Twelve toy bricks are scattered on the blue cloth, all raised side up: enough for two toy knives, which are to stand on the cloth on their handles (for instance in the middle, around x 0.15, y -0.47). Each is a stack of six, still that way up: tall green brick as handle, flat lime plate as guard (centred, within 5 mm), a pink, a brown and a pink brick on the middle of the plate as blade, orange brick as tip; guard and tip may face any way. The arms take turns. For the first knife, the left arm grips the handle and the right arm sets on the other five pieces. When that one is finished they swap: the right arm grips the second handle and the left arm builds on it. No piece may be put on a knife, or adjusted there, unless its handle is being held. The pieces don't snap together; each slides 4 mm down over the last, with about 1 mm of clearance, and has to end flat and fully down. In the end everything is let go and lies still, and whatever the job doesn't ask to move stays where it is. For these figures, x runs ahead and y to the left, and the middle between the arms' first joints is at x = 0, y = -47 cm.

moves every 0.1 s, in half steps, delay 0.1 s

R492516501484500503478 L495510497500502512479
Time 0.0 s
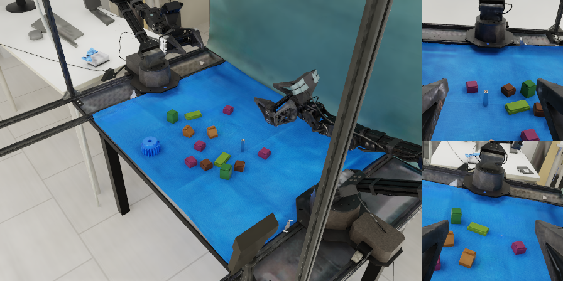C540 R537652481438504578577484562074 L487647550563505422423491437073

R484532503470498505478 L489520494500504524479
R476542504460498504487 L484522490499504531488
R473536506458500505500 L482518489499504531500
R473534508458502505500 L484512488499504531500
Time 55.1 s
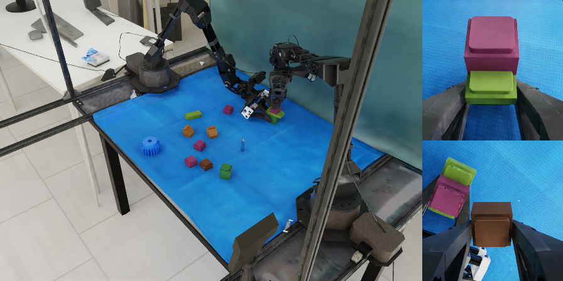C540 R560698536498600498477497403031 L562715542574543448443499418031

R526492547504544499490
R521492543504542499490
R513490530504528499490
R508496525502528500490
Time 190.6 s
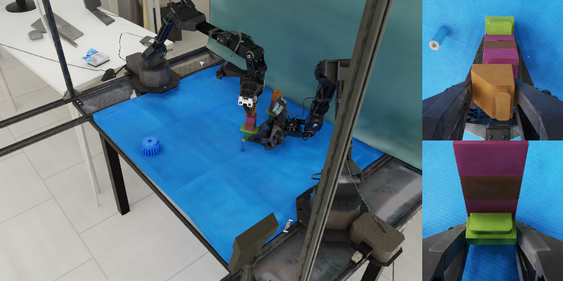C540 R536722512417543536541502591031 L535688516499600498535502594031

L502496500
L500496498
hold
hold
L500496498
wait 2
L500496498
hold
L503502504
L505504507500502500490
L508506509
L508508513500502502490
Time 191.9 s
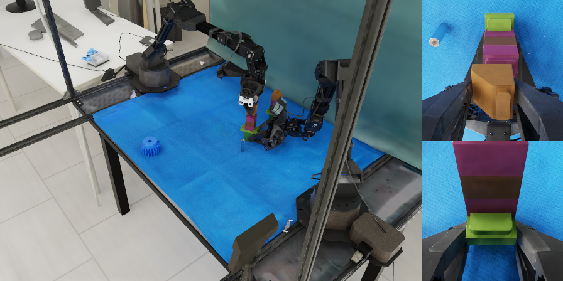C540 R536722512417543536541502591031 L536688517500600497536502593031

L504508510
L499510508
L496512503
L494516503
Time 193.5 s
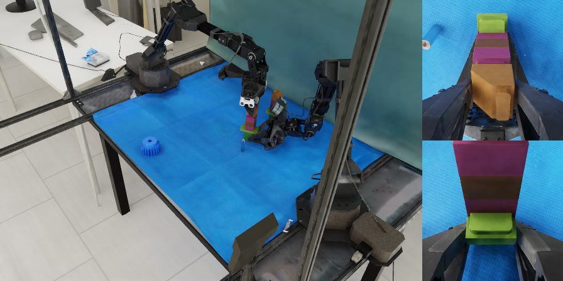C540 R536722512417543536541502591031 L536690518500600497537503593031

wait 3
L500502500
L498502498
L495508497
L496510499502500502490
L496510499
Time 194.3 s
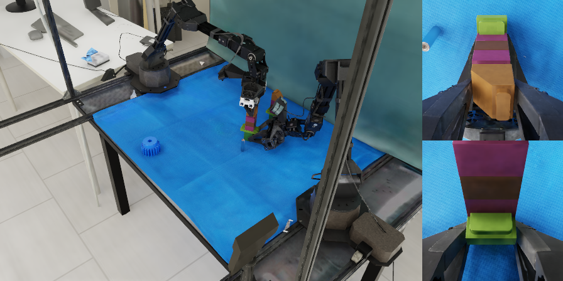C540 R536722512417543536541502591031 L536691518499600498537502593031

L498506498
L497502496
L497500496
L497502496
L497500496
L497502496
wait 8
L500498498500500500518
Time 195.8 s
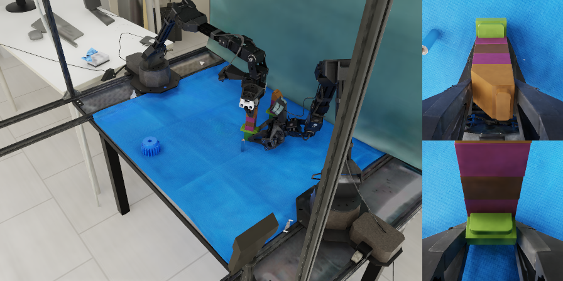C540 R536722512417543536541502591031 L536692518499600498537502593031

L499496496500500500518
L499492496500500500523
L504486497500500498512
L504462499498500498506
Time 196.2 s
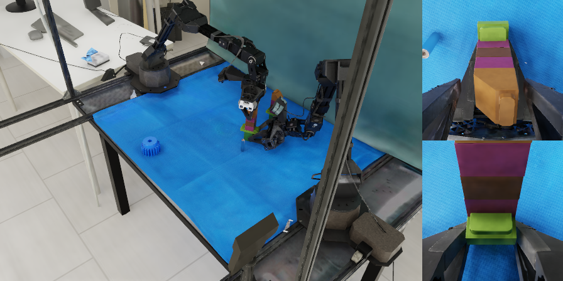C540 R536722512417543536541502591031 L536693518498600499537501593054

L504440501
R500498500500502500517 L502434502
R498496500502500500517 L504434501
R500494500500500500531 L502436502
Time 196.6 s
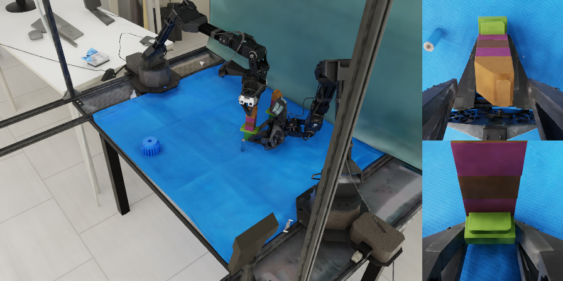C540 R536722513418544537542502591045 L536686518497600500537501593057

R498492498500500500521 L501438504
R515484492502500500511 L499440504
R530476485 L497440505495500495500
R538472482 L493440505495500495500
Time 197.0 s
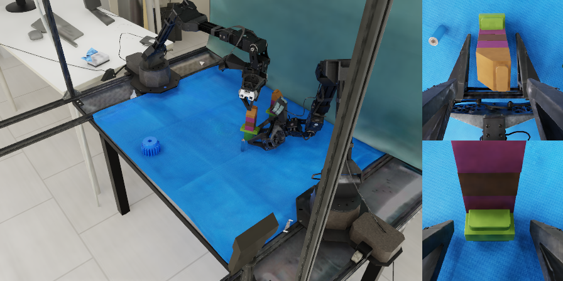C540 R538721512418544537542501591065 L535681518496600501537500593057

R536472482 L490440504495500495500
R529472481 L490446504495500495500
R527470481 L493448505495498495500
R523470482 L493454505495498495500
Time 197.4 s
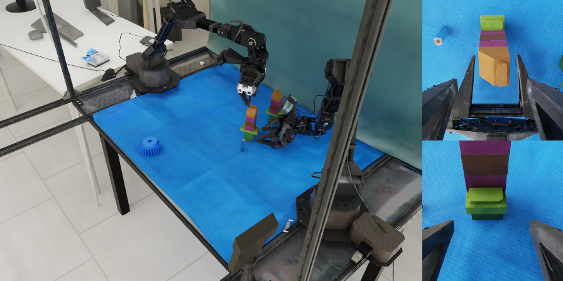C540 R545718510419544538542501591065 L534677518496600501538500593057

R518472485 L495456505495500495500
R510478488 L496462503495500495500
R507478491 L498468502495500497500
R505480491 L498470502495500497500
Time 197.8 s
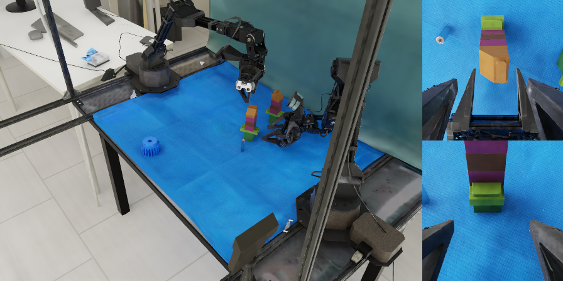C540 R548714508419544538542501591065 L533675519497600501537501593057

R503480491 L500472502495500495500
R503480493 L500472502495500495500
R503480493 L498472502495500497500
R501482494 L498480502
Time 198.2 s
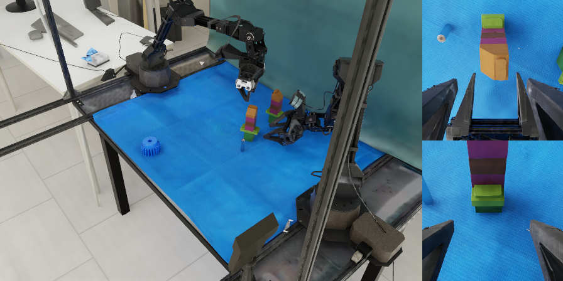C540 R550711508419544537542501591065 L533673519498600500537501593057

R499484494 L500488502
R499484492 L502492502
R499486494 L502496500
R497490496
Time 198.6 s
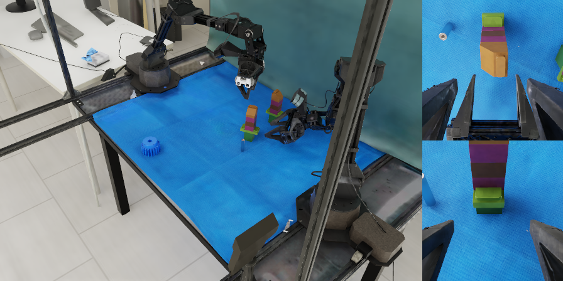C540 R550710507419544537542501591065 L532672519498600499537501593057

R495494495
R495496495
R495494497
R495494497
R496496499
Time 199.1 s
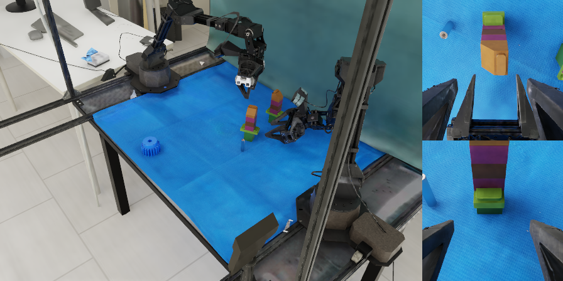C540 R550709507418544537542501591065 L533671519498600499537502593057

R495498497
R498500498
hold
hold
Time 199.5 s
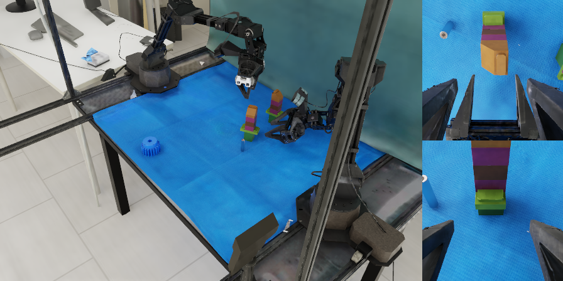C540 R550709507418544537542501591065 L533671519498600499537502593057

hold
hold
hold
hold
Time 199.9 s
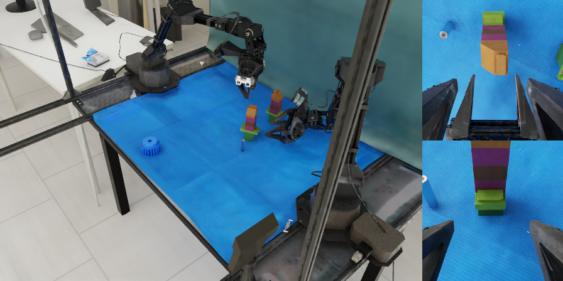C540 R550709507418544537542501591065 L533671519498600499537502593057

hold
hold
hold
hold
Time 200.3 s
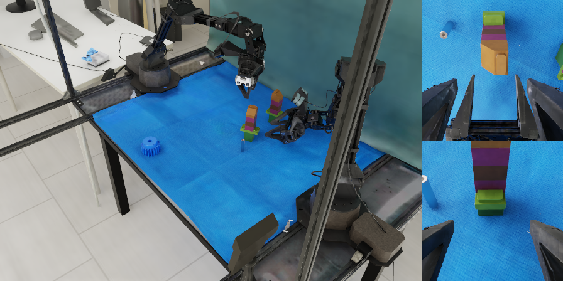C540 R550709507418544537542501591065 L533671519498600499537502593057

done
